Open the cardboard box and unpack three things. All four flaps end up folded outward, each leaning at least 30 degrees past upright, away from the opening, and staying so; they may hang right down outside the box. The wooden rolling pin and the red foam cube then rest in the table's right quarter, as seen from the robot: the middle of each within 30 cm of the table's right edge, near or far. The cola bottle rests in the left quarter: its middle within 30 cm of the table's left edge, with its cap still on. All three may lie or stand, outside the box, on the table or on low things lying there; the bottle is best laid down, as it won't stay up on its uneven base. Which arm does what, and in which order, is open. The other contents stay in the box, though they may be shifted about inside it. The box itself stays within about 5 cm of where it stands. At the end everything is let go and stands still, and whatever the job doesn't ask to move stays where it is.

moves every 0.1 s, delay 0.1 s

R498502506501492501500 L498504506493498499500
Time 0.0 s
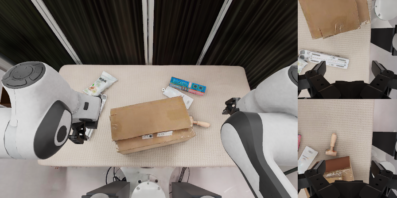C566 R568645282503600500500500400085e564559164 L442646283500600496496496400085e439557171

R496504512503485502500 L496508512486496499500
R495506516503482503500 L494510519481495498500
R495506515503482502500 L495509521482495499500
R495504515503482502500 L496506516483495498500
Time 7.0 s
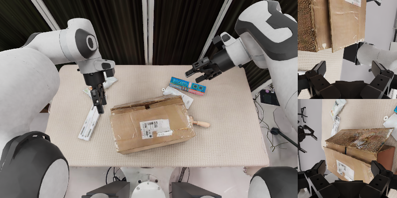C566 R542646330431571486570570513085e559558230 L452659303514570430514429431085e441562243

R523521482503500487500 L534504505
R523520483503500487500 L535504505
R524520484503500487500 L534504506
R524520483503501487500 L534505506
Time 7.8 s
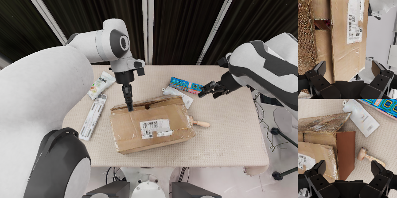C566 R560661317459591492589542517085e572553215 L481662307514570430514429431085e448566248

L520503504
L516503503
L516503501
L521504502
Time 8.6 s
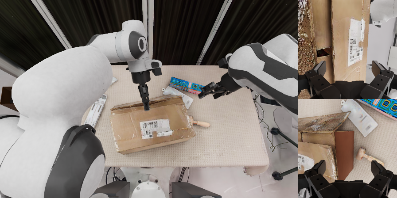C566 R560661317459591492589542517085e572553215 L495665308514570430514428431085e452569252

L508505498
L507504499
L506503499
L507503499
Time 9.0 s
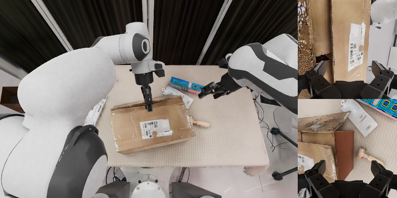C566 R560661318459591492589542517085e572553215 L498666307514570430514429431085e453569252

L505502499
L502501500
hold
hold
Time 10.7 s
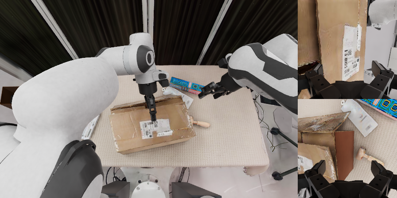C566 R560661318459591492589542517085e572553215 L501665297514570430514429431085e452564244

L502468487
L504474481
L505476478
L505478475
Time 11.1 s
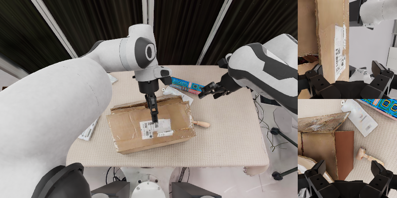C566 R560661318459591492589542517085e572553215 L502653291514570430514429431085e451559236

L505479474
L505483472
L506486470
L506488469
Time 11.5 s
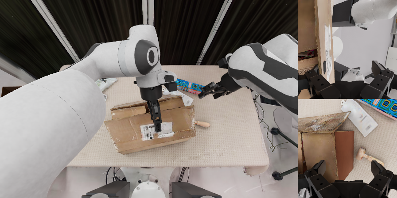C566 R560661318459591492589542517085e572553215 L504646279514570430514429431085e449555225

L507489469
L507493468
L507496467
R488501495 L506498469
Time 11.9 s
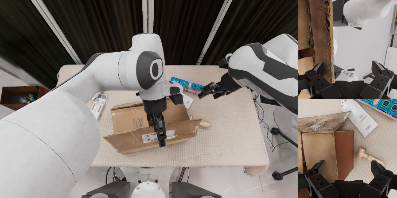C566 R560661318459591492589542517085e573553214 L507643266513570430514429431085e447552214

R475502490 L506497472
R466503487 L491498490502495502500
R468503488 L477500505503491504500
R470503488 L466501514504489505500
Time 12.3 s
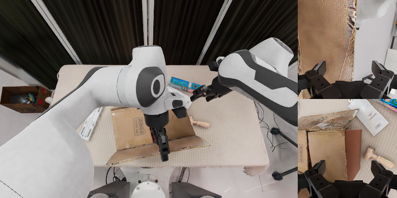C566 R548662313458591491589543517085e575553211 L504642261516573433521431430085e445551205

R468502488 L467500511503490505500
R467502487 L471500510504490505500
R468502488 L469500511504489505500
R469503488 L467501512504489505500
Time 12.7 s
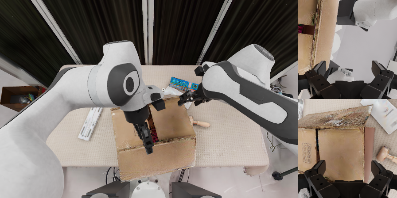C566 R534662309459591491589542517085e576552208 L491642266521577440537437432085e442551199

R468503488 L468501510503489506500
R467502488 L469500511503490506500
R467502488 L469500511504490505500
R468502488 L469500512504489505500
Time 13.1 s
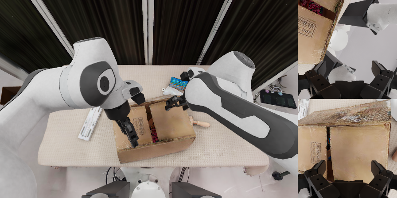C566 R519664303459591491589542517085e575552207 L476642272523583449555445437085e441551194

R468502488 L468501510504489505500
R467501488 L468501511504490505500
R467501488 L468500511504490505500
R468502488 L469500511503489506500
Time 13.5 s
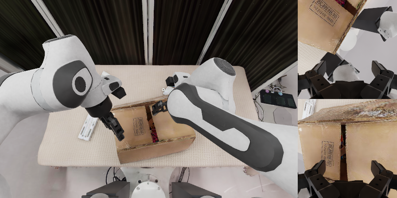C566 R506664298459591491589542517085e573552207 L463643277525587458569454444085e440552191

R469503489 L470500511503489506500
R481502494 L482500507502494503500
R485506495 L484500505502495502500
R487508496 L484500505502495503500
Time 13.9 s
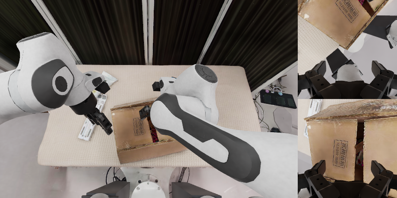C566 R498665296459591491589542517085e570552208 L455643280524589462576458450085e440552189

R483510495 L480500507503494503500
R487507497 L487500503501496502500
R494506499 L491500503501497502500
R496506500 L492500503501498502500
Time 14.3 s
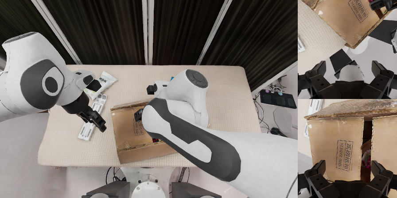C566 R493669294459591491589542517085e566552210 L449643282523591466581463455085e441552188

R496508499 L491500504501498501500
R496508499 L492499502500498501500
R496506499 L492499503501497501500
R496506500 L493500503
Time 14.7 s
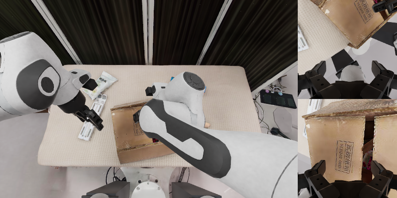C566 R492672294459591491589542517085e564552211 L446643283523592468583465458085e441552188

R496507500 L493500503501498501500
R497504500 L495500501
R498501500 L498500501
hold
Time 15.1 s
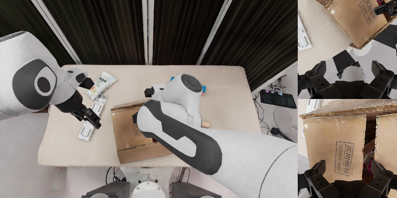C566 R491674294459591491589542517085e561552213 L444643284523593470585466459085e441552188

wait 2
R495505500 L487500505501496502500
R492511499 L474500509503491505500
R491515499 L464500513504488506500
R492514500 L466500512504489505500
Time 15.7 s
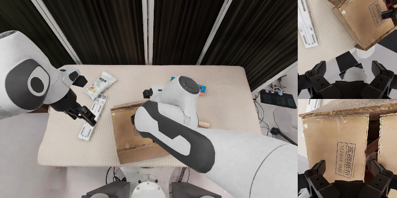C566 R489678293459591491589542517085e559553214 L435643287521595475590472468085e441552188

R493511500 L468500512504489505500
R495511500 L467500512503489506500
R494512500 L467501513503489506500
R494511500 L468501514503489506500
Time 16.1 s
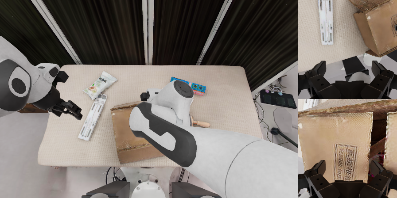C566 R486682293459591491589542517085e554553216 L422643292516597484597481482085e441552189

R496500500 L467501513504488505500
R499489500 L466500512504489506500
R499475500500501502500 L466500512503489506500
R498467499499501504500 L467501513503489506500
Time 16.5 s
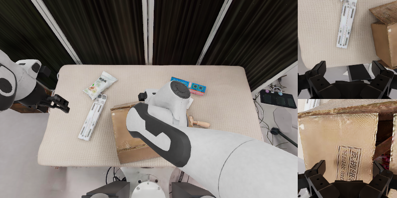C566 R485677293457590492588544516085e557553214 L406643298509599493600491500085e441552193

R495465498499500505500 L467501514503489505500
R492467497499500505500 L466501513504488506500
R489468496499500505500 L468500512503489505500
R488468496498500504500 L471501511503490505500
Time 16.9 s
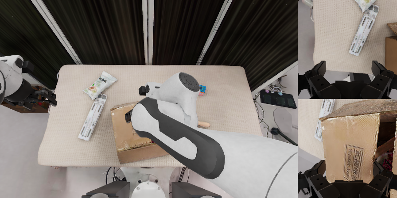C566 R482664293451586491585550516085e564552210 L394643303503600499599498515085e440551196

R487469496499500502500 L484501506501495503500
R485470497499500501500 L495500503
R479475495
R476480494
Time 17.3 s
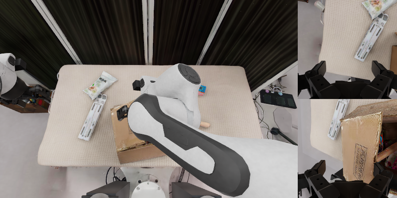C566 R475652291448585490583553515085e567552208 L391643305500600500598500519085e439551199

R472484494
R471486494
R470488495
R470491495
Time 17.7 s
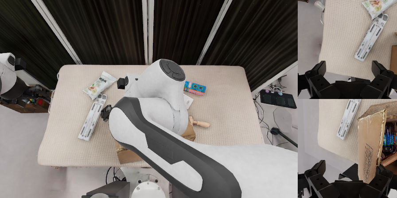C566 R463646288448585490584553515085e564552208 L390643305500600500598500519085e439551199

R468493495
R468495495
R481497498
R485500498
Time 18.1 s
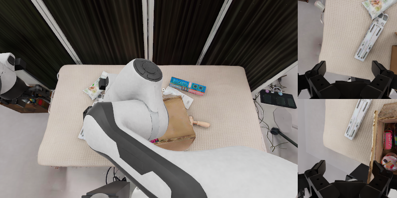C566 R451644286449585490584552515085e558552209 L390643305500600500598500519085e439551199

R485500498
R480500497
R485501498
R491501500
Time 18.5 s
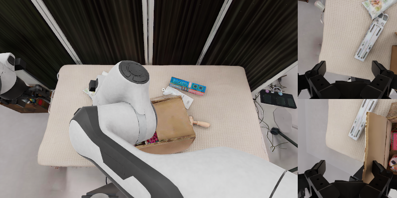C566 R444644285449585490584552515085e554553210 L390643305500600499598500519085e439551199

R492500500
R490501499
R491502499
R493501499
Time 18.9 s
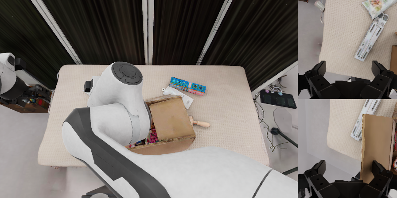C566 R441645284449585490584552515085e552553211 L390643305500600499598500519085e439551199

R493500499
R492500499
R495500500
hold
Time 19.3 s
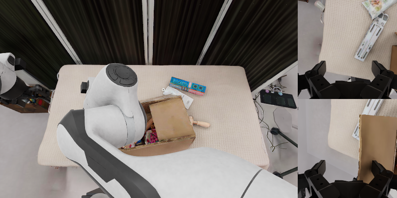C566 R439645284449585490584552515085e550553212 L390643305500600499598500519085e439551199

hold
hold
hold
hold
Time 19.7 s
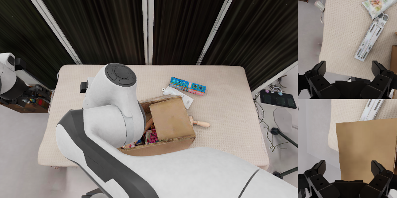C566 R439645284449585490584552515085e550553212 L390643305500600499598500519085e439551199

hold
hold
hold
hold
